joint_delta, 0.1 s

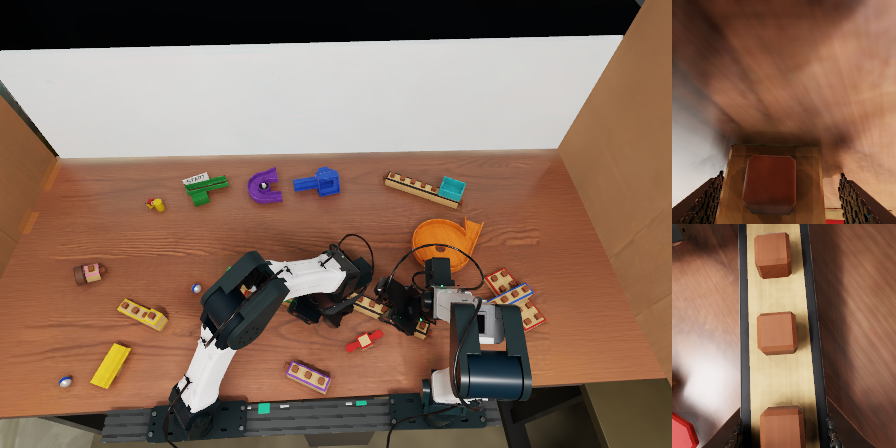R joints -3 82 25 -18 -38 -58, 223 -168 19, 25 57 -78, 89 -46 -5, 32. L joints -54 123 80 -64 -28 56, 261 47 19, 22 49 -84, -91 40 -1, 57. Camera -150 -30 964, 56 -2 -83, -4 -100 0

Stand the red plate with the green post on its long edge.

R493495486522489493468 L503496508489501502501
